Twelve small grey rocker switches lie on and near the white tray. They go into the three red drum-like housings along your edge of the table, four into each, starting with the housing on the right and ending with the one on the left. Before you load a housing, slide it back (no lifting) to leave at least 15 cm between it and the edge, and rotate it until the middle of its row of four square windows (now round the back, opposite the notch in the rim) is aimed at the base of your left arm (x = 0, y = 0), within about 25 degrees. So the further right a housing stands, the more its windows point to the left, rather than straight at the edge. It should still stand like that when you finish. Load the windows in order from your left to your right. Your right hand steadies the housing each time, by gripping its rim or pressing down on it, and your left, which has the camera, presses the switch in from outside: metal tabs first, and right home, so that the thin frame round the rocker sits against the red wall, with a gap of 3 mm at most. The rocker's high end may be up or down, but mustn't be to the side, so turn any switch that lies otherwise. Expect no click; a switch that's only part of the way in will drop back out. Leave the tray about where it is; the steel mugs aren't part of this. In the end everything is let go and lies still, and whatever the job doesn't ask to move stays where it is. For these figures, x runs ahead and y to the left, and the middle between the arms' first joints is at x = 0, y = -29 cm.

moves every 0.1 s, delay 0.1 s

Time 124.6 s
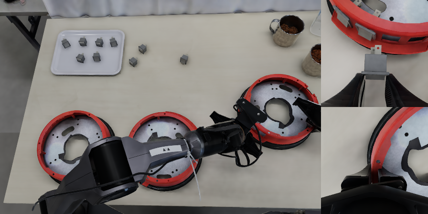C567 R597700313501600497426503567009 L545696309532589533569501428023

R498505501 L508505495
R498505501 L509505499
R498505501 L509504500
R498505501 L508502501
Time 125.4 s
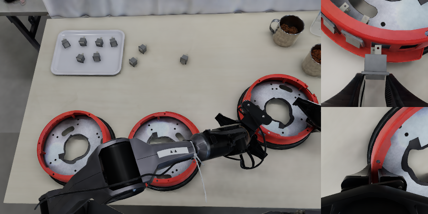C567 R597700313501600497426503567009 L549698309534588533569501428023

R498505501
R498505501
R498505501
R498505501
R498505501
R498505501
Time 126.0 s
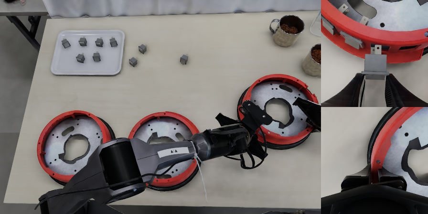C567 R597700313501600497426503567009 L549698309534588533569501427023

R498505501
R498505501
R498505501
R498505501
R498505501 L501500499498501501500
R498505501 L502500498497501502500
R498505501 L503500498497501502500
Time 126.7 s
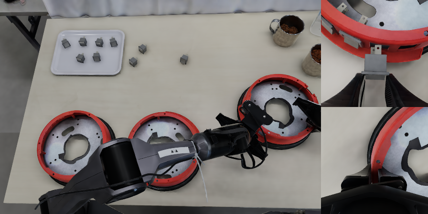C567 R597700313501600497426503567009 L550698308533589531568501427023

R498505501 L502501500
R498505501 L502501502
R498505501 L502500503
R498505501 L502501503
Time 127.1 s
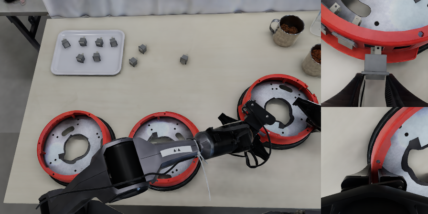C567 R597700313501600497426503567009 L550698308532590530567500426023

R498505501 L502502504
R498505501 L502502503
R498505501 L501501502
R498505501
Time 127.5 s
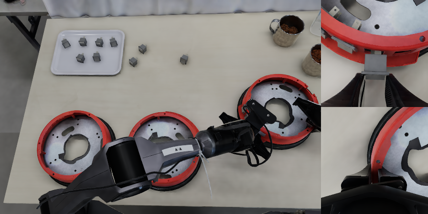C567 R597700313501600497426503567009 L551699309532590530568500426023

R498505501
R498505501
R498505501
R498505501
R498505501
R498505501
R498505501
R498505501
R498505501
R498505501
R498505501 L500501500499499502500
R498505501 L500502501498498503500
R498505501 L499502501499499503500
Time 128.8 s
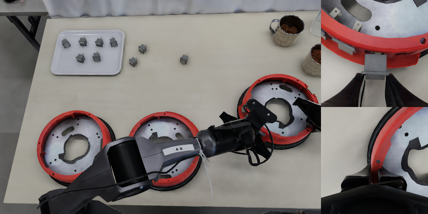C567 R597700313501600497426503567009 L551699309531590529568501427023

R498505501 L500501501
R498505501
R498505501 L501500501
R498505501 L502499499
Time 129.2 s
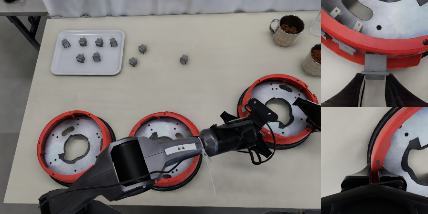C567 R597700313501600497426503567009 L551699310529591529568501427023

R498505501 L503498497
R498505501 L503497497
R498505501 L503497497
R498505501 L503496497
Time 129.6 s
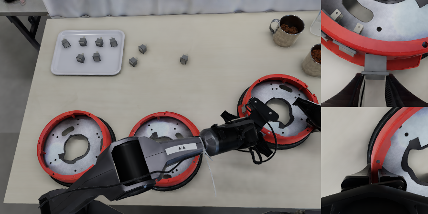C567 R597700313501600497426503567009 L552699310528591529569502427023

R498505501 L504496497
R498505501 L504496499
R498505501 L504497500
R498505501 L504498501
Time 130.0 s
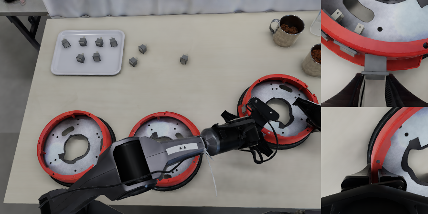C567 R597700313501600497426503567009 L552699310528592529569502428023

R498505501 L505499502
R498505501 L505500503
R498505501 L504500504
R498505501 L503500503501502497500
